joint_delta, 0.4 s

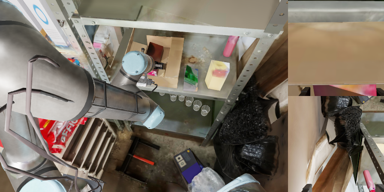R joints 44 -126 110 -94 -71 -41, 375 -373 421, 47 0 -88, 1 100 0, 88. L joints 55 -62 126 -186 -69 -28, 612 152 31, 61 0 -79, 1 100 2, 88. Camera 66 -5 744, 46 19 -87, 21 -97 -10

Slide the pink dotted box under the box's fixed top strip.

L520533451457515266500
